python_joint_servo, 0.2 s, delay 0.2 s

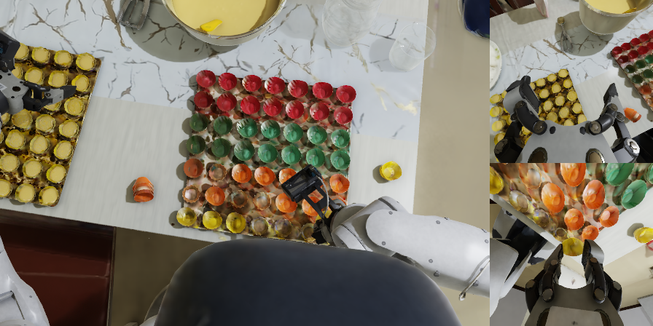R joints -11 -39 -10 -129 -20 37 68, 273 -121 83, 14 12 -98, 71 -70 1, 37. L joints 81 -65 -124 -99 42 -47 -66, 459 441 195, 76 -32 -56, -40 -92 -1, 121. Camera 184 29 980, 19 3 -98, 15 -99 0
right.servo_j([-0.197, -0.675, -0.170, -2.252, -0.354, 0.651, 1.191])
right.gripper.move(0.037)
left.servo_j([1.409, -1.135, -2.158, -1.726, 0.729, -0.813, -1.160])
left.gripper.move(0.121)

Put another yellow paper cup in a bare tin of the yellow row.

right.servo_j([-0.260, -0.752, -0.220, -2.237, -0.405, 0.719, 1.153])
right.gripper.move(0.035)
